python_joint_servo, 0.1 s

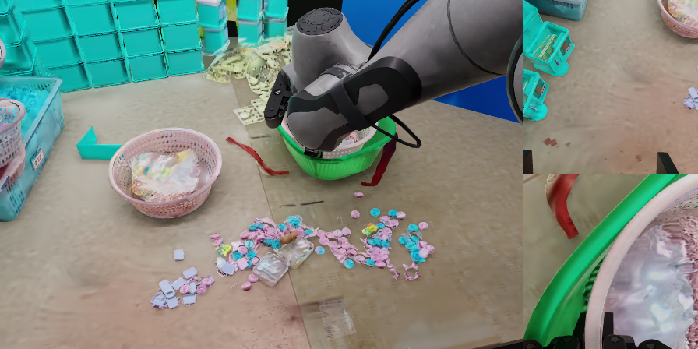R joints 4 36 5 -100 -25 145 -32, 712 -226 88, 23 -16 -96, 82 -49 28, 13. L joints 4 -63 5 -162 2 125 8, 346 352 382, 45 0 -90, -3 -100 -1, 88. Camera 60 45 712, 69 -15 -71, -22 -98 0
right.servo_j([0.066, 0.633, 0.090, -1.740, -0.445, 2.527, -0.561])
right.gripper.move(0.013)
left.servo_j([0.070, -1.100, 0.094, -2.827, 0.027, 2.184, 0.142])
left.gripper.move(0.088)

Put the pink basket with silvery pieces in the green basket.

right.servo_j([0.090, 0.639, 0.063, -1.751, -0.480, 2.542, -0.518])
right.gripper.move(0.028)
